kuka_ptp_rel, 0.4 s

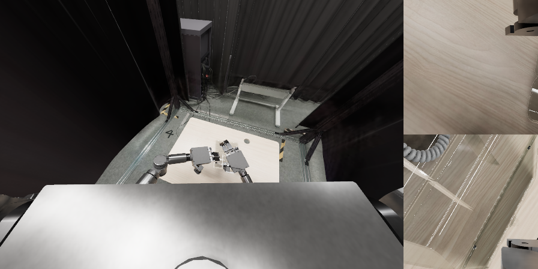R joints -112 115 -83 69 130 -61 0, 373 -175 81, 43 14 -89, -90 14 -41, 122, tips -60 -30 151, -102 -169 146, -78 -190 142, -6 -89 61. L joints -88 -99 -74 70 -73 -54 -67, 318 -19 94, -10 15 -98, 63 -76 -18, 121, tips -61 50 146, -91 186 128, -69 212 122, -11 105 32. Torso joints 17. Base. Camera 59 -1 803, 57 0 -82, -1 -100 0

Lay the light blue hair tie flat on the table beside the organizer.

R: PTP_REL {A1 -2.09, A2 0.93, A3 -0.49, A4 1.53, A5 -0.57, A6 0.16, A7 -0.53}
R: GRIP(123.7)
R: SET_thumb({thumb_x 0.1, thumb_y -1.1, thumb_z -0.2})
L: GRIP(124.4)
